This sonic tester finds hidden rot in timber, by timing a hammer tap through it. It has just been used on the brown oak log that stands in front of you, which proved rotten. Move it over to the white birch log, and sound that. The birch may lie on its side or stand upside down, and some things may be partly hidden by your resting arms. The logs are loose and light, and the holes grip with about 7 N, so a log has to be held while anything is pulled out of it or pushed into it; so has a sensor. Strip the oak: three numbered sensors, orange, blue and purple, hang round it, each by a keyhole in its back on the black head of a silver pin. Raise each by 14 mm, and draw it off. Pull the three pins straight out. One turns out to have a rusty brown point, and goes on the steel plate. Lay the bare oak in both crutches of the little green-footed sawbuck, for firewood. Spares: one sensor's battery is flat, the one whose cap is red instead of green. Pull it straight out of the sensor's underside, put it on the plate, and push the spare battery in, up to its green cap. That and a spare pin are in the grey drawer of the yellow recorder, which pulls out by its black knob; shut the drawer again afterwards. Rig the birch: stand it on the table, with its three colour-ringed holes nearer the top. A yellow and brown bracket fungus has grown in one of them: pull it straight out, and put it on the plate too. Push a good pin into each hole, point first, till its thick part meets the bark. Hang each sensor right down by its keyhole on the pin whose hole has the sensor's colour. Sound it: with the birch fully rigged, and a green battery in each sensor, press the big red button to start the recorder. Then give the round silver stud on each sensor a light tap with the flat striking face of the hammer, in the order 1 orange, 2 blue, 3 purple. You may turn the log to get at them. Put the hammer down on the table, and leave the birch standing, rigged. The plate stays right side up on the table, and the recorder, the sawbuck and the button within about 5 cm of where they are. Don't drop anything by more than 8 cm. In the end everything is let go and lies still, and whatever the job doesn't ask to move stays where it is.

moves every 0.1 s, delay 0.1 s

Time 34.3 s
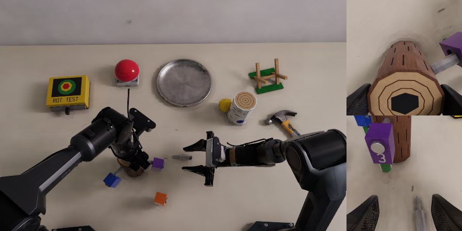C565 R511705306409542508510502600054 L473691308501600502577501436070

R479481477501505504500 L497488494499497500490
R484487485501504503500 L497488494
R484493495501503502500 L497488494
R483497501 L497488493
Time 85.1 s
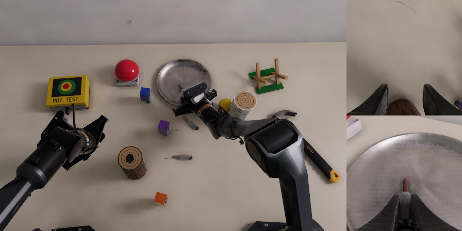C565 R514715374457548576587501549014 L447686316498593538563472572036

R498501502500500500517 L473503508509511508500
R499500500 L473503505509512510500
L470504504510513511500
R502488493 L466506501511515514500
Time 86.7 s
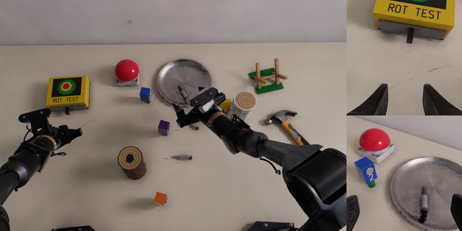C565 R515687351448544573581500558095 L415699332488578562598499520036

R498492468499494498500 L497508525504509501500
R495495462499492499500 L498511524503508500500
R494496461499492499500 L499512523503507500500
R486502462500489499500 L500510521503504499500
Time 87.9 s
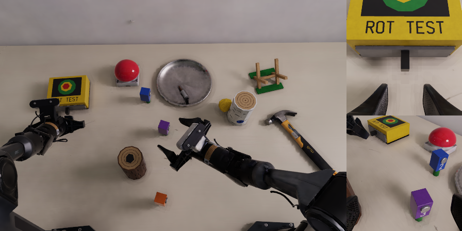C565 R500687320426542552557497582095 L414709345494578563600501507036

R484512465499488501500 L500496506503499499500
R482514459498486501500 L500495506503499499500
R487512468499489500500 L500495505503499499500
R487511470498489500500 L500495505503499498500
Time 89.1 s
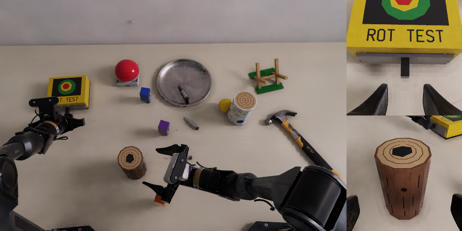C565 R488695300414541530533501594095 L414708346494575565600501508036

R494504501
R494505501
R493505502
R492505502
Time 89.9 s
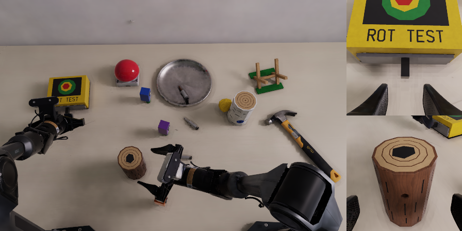C565 R484697301414541530534501594095 L414708346494576565600501508036

R494504502 L500504505
R488508504 L499507511
R481512507500500501500 L498510518
R477514509 L498510524
R476514509 L499506520
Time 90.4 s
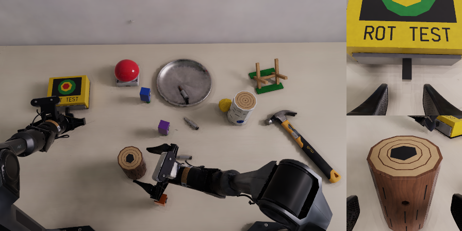C565 R479701303414541530533501594095 L413712349494577564600500509036

R476514509501500501500 L500503515
R482511506 L501499510
R488508504 L501497507
R494503502 L501496506502501500470
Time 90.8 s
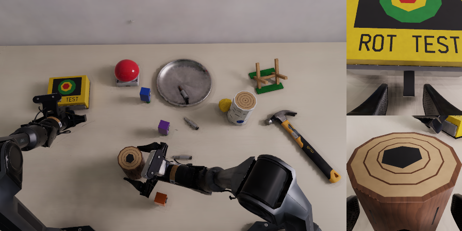C565 R472705305413540530533501594095 L412714352494577564600500509036

R497501501 L501496505502501500470
R499500500500501500460 L501497505501501500484
R500501499500501500460 L501497505
R500501499500500500470 L500497504
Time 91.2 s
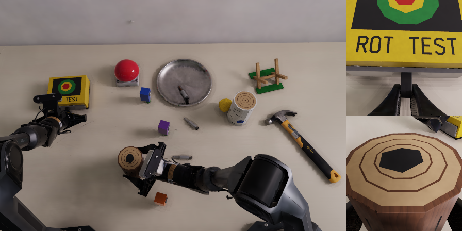C565 R472705305413539531534501594070 L413714352494576564600500508010

R500501500500500500481 L500497503
R500501500500500500481 L500496497
R500501499500500500481 L501496492
R500498499 L501496480
R500495500 L502496468
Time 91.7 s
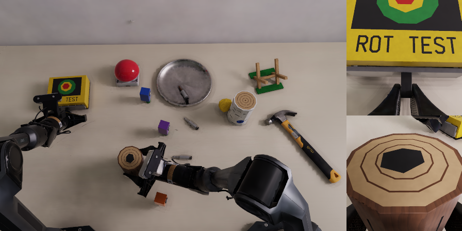C565 R472705306413539531534501594070 L413714350495577564600500508010

R499482499 L503497461
R499470498499499500490 L503497458
R497457498 L503497464
R494445498500498503490 L503498471
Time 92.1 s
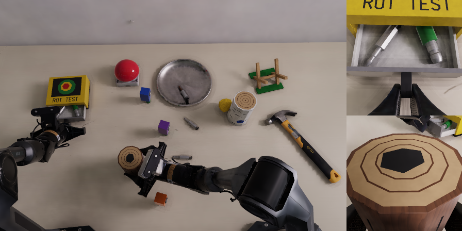C565 R472704305415543530534501594070 L414714339495577564600500508010

R492440499501498504490 L502498477
R495437503502499504490 L502498483
R498437505504500504490 L502498487
R500441506504501503490 L502498490
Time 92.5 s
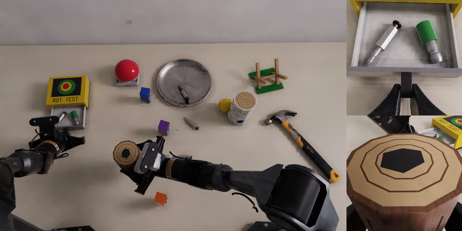C565 R472688304415544528532501595070 L414714333495576564600500508010

R504452519508504501490 L501498492
R508460532511506498490 L501497494
R509469533511506498490 L501497496
R511473538512506496490 L501498496
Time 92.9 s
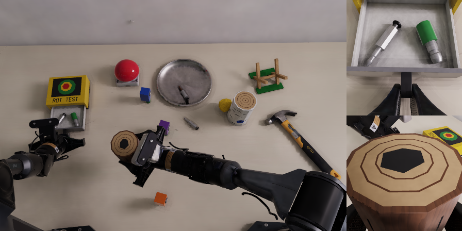C565 R474681312419546535536493593070 L414714332495576564600500508010

R512476540513505495490 L501497496
R512476542514505494490 L501497496
R515479543514505493490 L501498498
R516482543514505492490 L501498500
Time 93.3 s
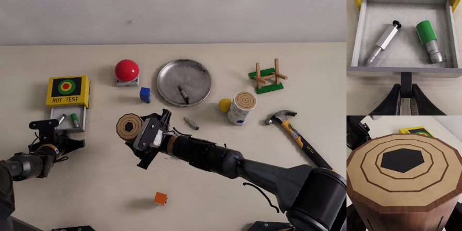C565 R478678324425548545540479589070 L414714330495577564600500508010

R518484543513506491490 L501498501
R520484543512506491490 L501498501
R522483542511506491490 L501498501
R523482542511506490490 L500498502
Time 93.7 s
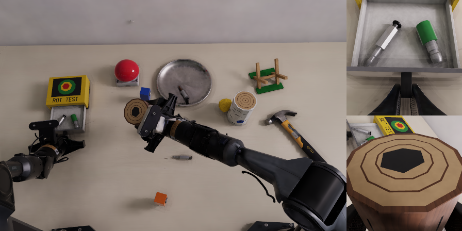C565 R484679336433552554540464584070 L415714330495577564600500508010

R525482541510505489490 L500498502
R526482540510505489490 L500498502
R528482540509505489490 L500498502
R519483528508503493490 L500498502
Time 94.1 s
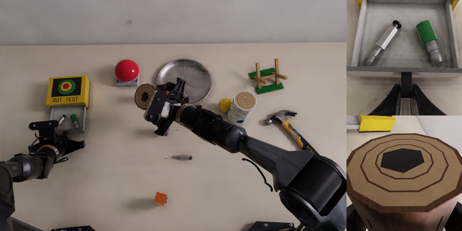C565 R493678350446557562538451578070 L415714330495577564600500508010

R521482527507502492490 L500499502
R524482529507502490490 L500499502
R530481534508502488490 L500499502
R523482526506502493490 L500499502
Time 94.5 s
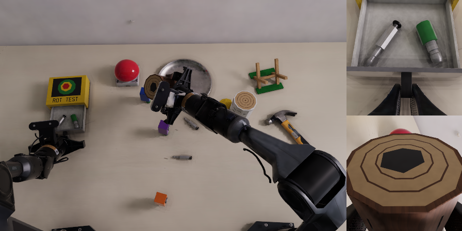C565 R501678359454560566531442575070 L415714330495577564600500508010

R525483525505502492490
R527482526505502491490
R533481530505503489490
R526481524505502492490
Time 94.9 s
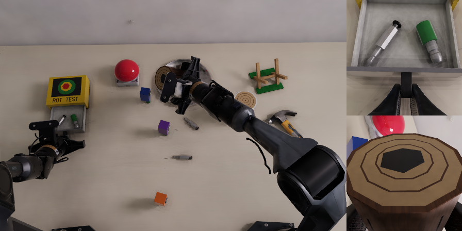C565 R510678366463564568524436573070 L415714330495577564600500508010

R528482522504502491490
R531482522504501490490
R537482525503501488490
R529482520503501492490
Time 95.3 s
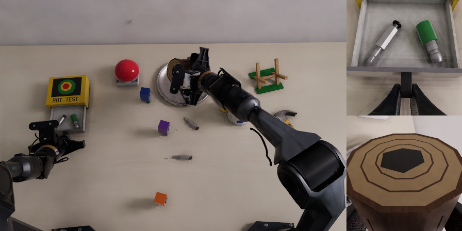C565 R518678372471567568518434573070 L415714330495577564600500508010

R531482519502501491490
R534482519502500490490
R539482520501500488490
R532482516502500491490
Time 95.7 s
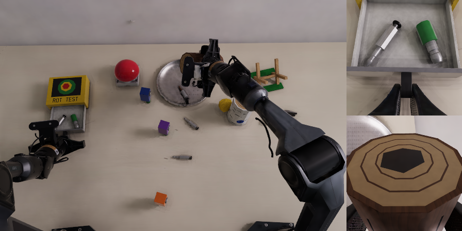C565 R530678379481571567506433574070 L415714330495577564600500508010

R533485514501500492490
R535487514501500491490
R541489516500500489490
R531488512501500492490
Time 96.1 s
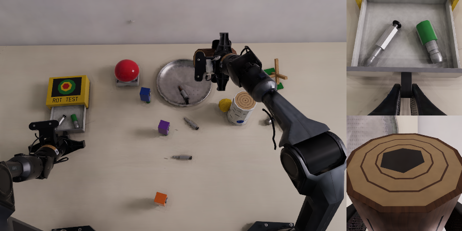C565 R541679383488575565498434576070 L415714330495577564600500508010

R533490510501501492490
R535493510501502492490
R541496512501502490490
R534493510502502492490
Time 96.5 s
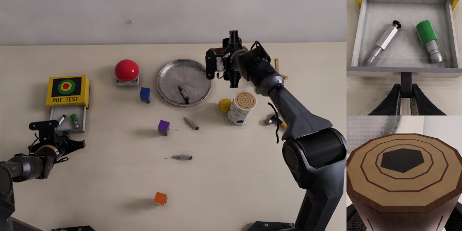C565 R551682386496578563492437577070 L415714330495577564600500508010

R535493509502502491490
R538494508501502491490
R543496509500502489490
R535493507501502492490
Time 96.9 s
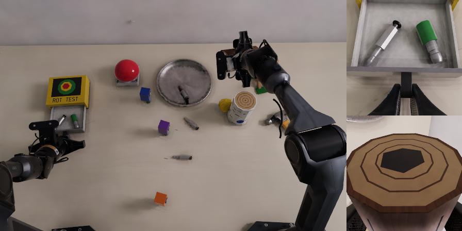C565 R562686388504579561488440579070 L415714330495577564600500508010

R536493506501502492490
R538493505500502491490
R543495505499503489490
R536493504500502491490
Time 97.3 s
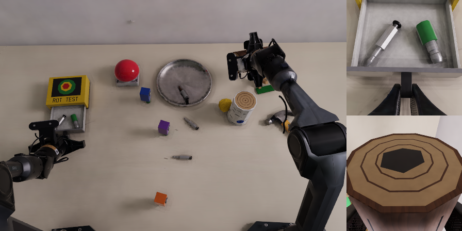C565 R572688389511580558484444581070 L415714330495577564600500508010

R533492503500502492490
R529490503501502493490
R527490502501502494490
R526489502501502494490
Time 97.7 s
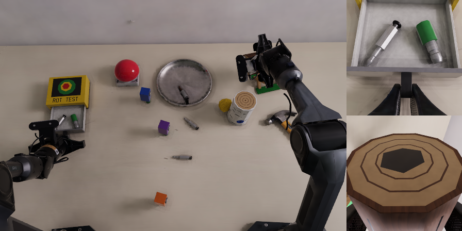C565 R581691389518581556481448583070 L415714330495577564600500508010

R522488502501501495490
R519488502501501495490
R517487502501501496490
R513485502502501497490
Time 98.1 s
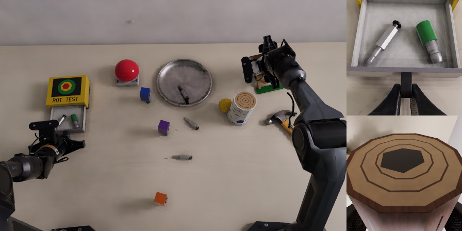C565 R587693389522582554478451584070 L415714330495577564600500508010

R513485502502501497490
R513485502502502497490
R514485502502502496490
R514485501502502497490
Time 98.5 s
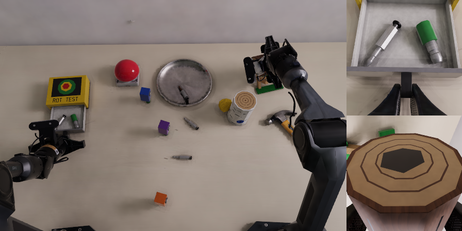C565 R589694389523582553478452585070 L415714330495577564600500508010

R511485501502501497490
R509484502503501498490
R507484502503501498490
R507484502503501498490
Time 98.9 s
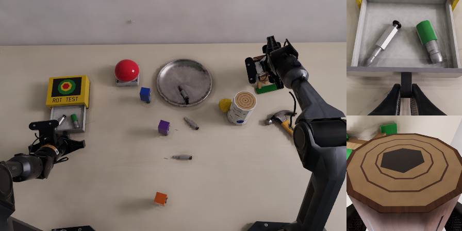C565 R590694389524582553478452585070 L415714330495577564600500508010

R507484502503501498490
R506484502503501499490
R505485501
R504487501
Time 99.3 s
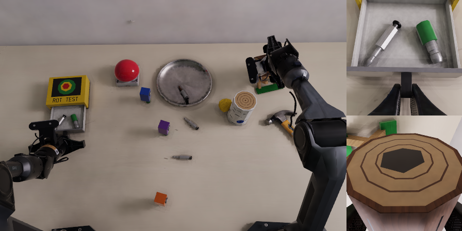C565 R591693389525581553477452585070 L415714330495576564600500508010

R502490501
R501494501
R500498500
hold
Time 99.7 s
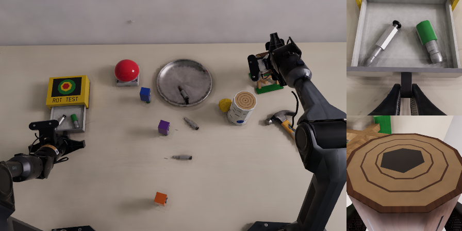C565 R592690390525580554477450584070 L415714330495576564600500508010

hold
hold
R500507499 L500500500500500500520
R500514499 L500499500500500500520
R500521500 L500502495498500500512
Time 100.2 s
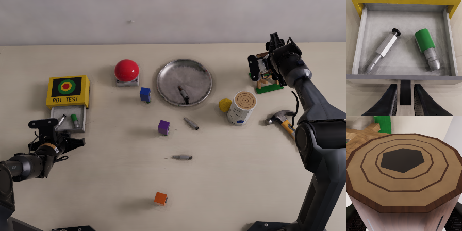C565 R592691389526580554477451584070 L415711334495572569600500508027

R500525501 L500509486493499500500
R499525502 L501498484493500500500
R498526502 L502488482493500500500
R498520501 L500489481492500501500
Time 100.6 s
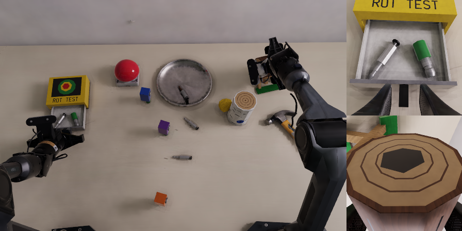C565 R593696389526580554477450584070 L415706334496571571600498508028

R498515501 L498496480491499502500
R498511501 L496505482491499502500
R498509501 L496511483491499502500
R498510501499500501523 L496514485491499502500
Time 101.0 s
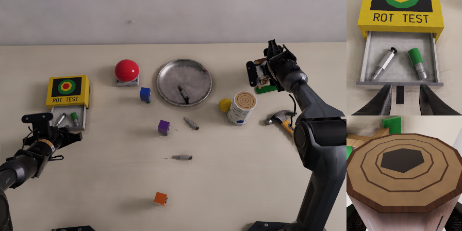C565 R593697389526579555477450584070 L416701333496571571600498507028

R498510501499500501523 L495514485491499502500
R498509500499500500517 L495514485492498502500
R499509499 L495514485492499502500
R499510497 L495512487493499502500
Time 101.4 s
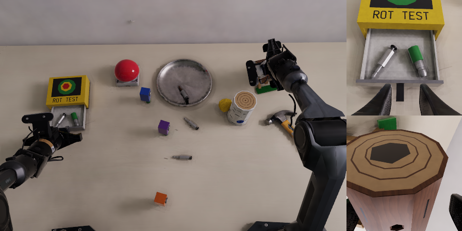C565 R592697391526578556477448583092 L415702332495573569600500507028

R499509497 L497510489495499500500
R499506497 L499507493497499500500
R499504497 L499504496
R500502498 L499502498
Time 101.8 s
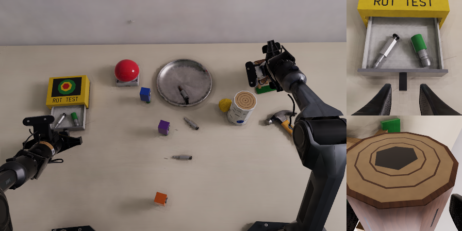C565 R592699390526579555477449583092 L415704330495575566600500508028

R499499496
R499495494
R496483487
R492471481
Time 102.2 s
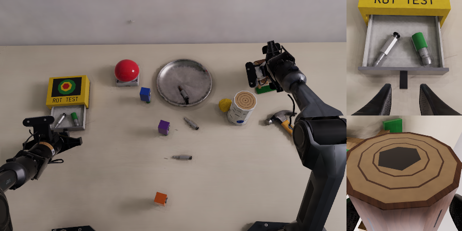C565 R593699389527580554478451584092 L415704329495575565600500508028

R492461476500500500463
R493458474500500501463
R496466477500500500477
R498468475499500500495
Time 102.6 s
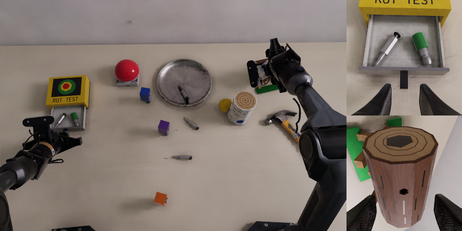C565 R591686382527579555478450584056 L415704329494575565600500508028

R500469472
R501467468
R499467466500499501500
R497468464
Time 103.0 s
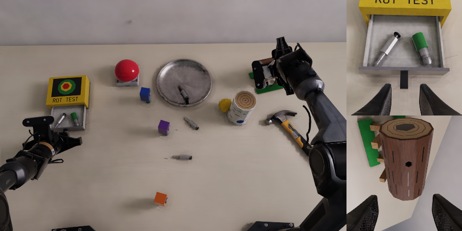C565 R591677375527580554479450584055 L415704329494575565600500508028

R496473467501499501500
R481481475504497505500
R468489482506496508500
R466493489507496509500
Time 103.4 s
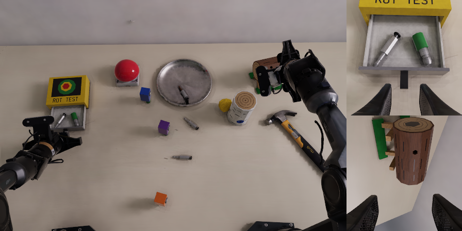C565 R587670364523579557478448582055 L415704329494575565600500508028

R462495494509496511500
R459495495510495512500
R455496495511495513500
R453495493510495515500
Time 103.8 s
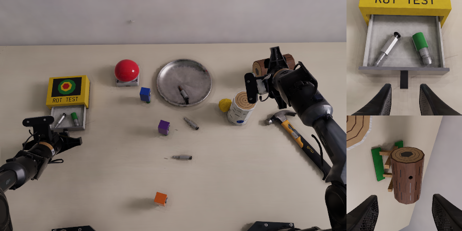C565 R576670362513577563480440578055 L415704329494575565600500508028

R453495492510495516500
R456494491509495516500
R456494488509495517500
R456493485508495517500
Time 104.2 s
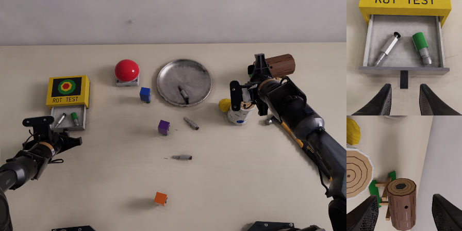C565 R560671358496572570487431571055 L415704329494575565600500508029

R459493485507496517500
R460492483507496517500
R460492480506496518500
R463492481506496517500
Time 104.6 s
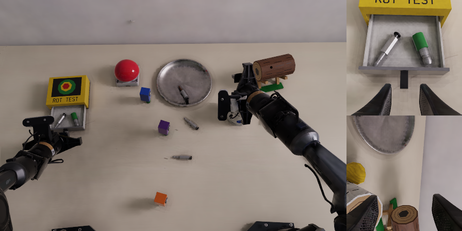C565 R548671353483567572495426567055 L415704329494575565600500508029

R464491479505495518500
R464491476505495519500
R468491477504495517500
R468491475503495518500
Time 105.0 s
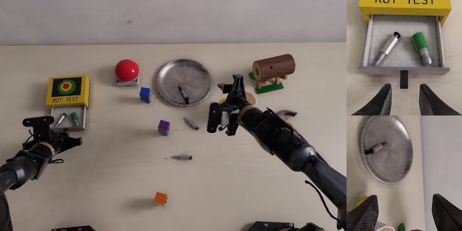C565 R535671344466559573506424565055 L415704329494575565600500508029

R468490472502495519500
R472490475502496518500
R474489472501495519500
R474489469501495520500
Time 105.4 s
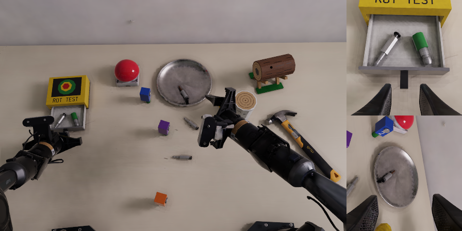C565 R527670336454553571515426565055 L415704329494575565600500508029

R478490473501495517500
R479489471500494517500
R479488467499494520500
R482489471499495517500
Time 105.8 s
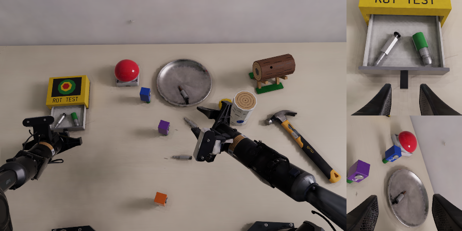C565 R519669325440544567526432569055 L415704329494575565600500508029

R483489468499494518500
R485488465497494519500
R488489471497495517500
R488494470495495516500
